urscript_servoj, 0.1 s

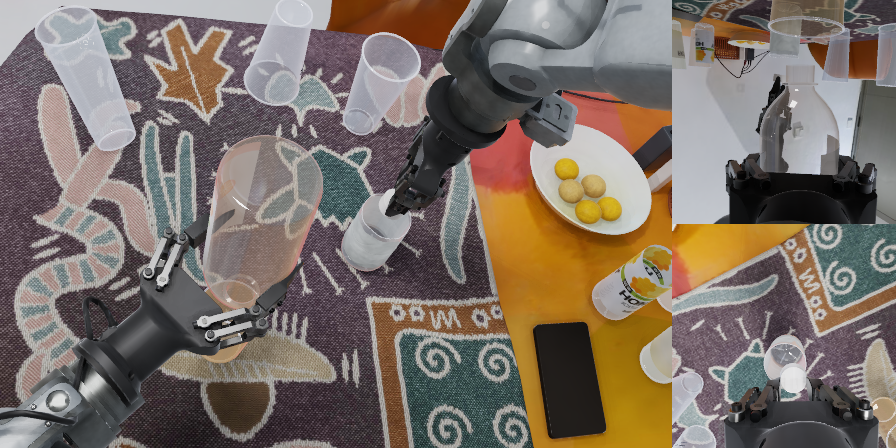R joints 44 76 -120 73 -85 37 21, 557 -123 150, 7 4 -100, -90 44 -5, 31. L joints 64 -56 -1 -86 146 27 -30, 468 49 228, 63 -77 11, 78 62 -7, 81. Camera 153 202 845, 45 -30 -84, -14 -95 27
servoj([0.7616, 1.3208, -2.1015, 1.2811, -1.4859, 0.6437, 0.3743]) # right
rq_move(165) # right
servoj([1.1117, -0.9855, -0.0246, -1.5064, 2.5484, 0.4718, -0.5293]) # left
rq_move(25) # left

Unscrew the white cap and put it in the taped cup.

servoj([0.7504, 1.3620, -2.1516, 1.2266, -1.4356, 0.6457, 0.4094]) # right
rq_move(216) # right
servoj([1.1080, -0.9946, -0.0241, -1.4866, 2.5882, 0.4991, -0.5329]) # left
rq_move(53) # left
